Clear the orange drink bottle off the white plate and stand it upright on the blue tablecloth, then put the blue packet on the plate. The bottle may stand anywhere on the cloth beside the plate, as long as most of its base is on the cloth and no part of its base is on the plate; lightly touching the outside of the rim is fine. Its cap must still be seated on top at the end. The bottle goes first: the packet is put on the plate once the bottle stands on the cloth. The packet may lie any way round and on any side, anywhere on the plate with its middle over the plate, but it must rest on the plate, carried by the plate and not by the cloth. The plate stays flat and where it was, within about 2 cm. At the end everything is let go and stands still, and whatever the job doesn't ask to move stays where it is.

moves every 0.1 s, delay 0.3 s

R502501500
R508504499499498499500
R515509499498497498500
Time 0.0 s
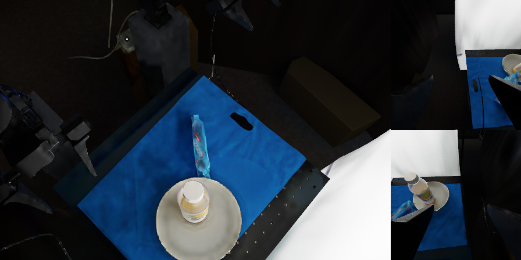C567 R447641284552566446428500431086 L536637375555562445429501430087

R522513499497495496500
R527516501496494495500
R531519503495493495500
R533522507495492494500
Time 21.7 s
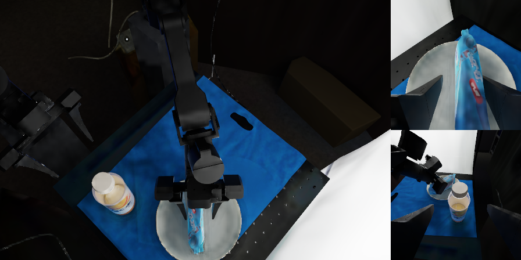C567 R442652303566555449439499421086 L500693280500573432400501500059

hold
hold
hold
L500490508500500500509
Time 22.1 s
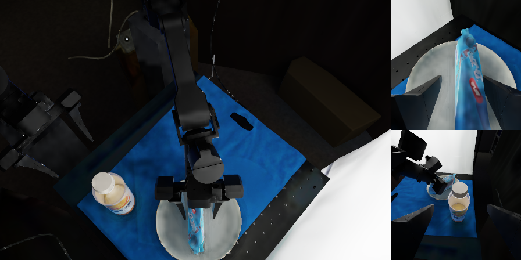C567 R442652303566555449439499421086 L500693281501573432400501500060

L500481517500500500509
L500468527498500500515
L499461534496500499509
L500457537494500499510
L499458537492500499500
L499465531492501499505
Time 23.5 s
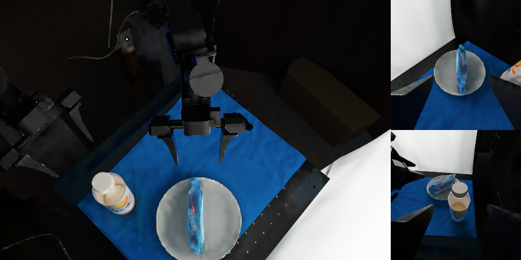C567 R442652303566555449439499421086 L500665304502563423400503500085

hold
hold
hold
hold
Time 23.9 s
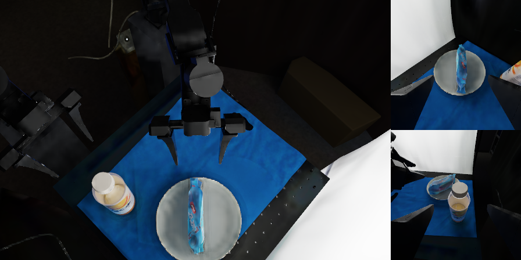C567 R442652303566555449439499421086 L500665304502563423400503500085

hold
hold
hold
hold
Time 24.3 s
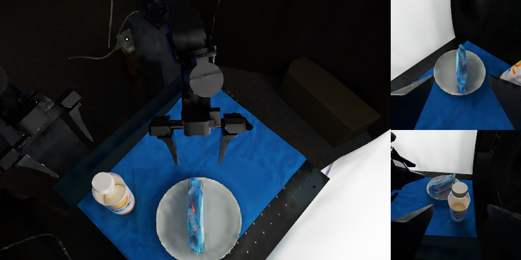C567 R442652303566555449439499421086 L500665304502563423400503500085

hold
hold
hold
hold
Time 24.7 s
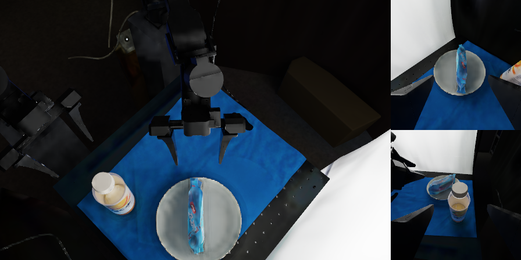C567 R442652303566555449439499421086 L500665304502563423400503500085

done
